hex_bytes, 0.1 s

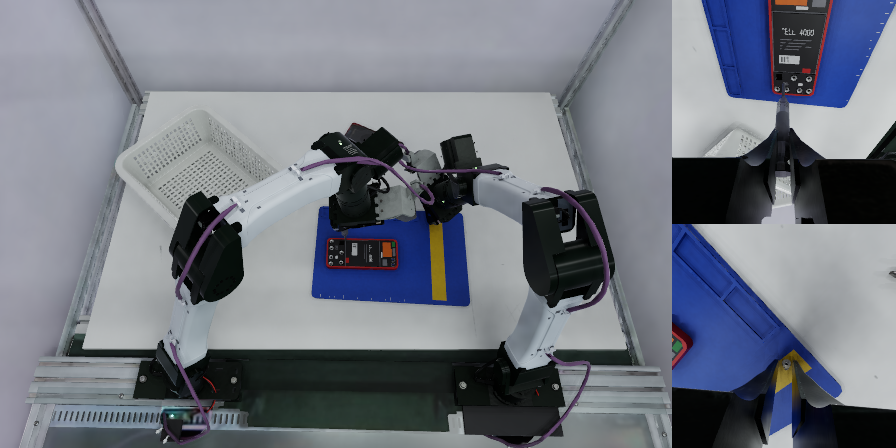R 215 925 526, -31 88 34, 75 1 66, 18. L 11 817 444, 16 98 8, 2 7 -100, 14. Camera 946, -1 88 48, 100 1 0

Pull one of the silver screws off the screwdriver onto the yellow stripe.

8027937E08948478ABC068027FD8167D1802920FFF
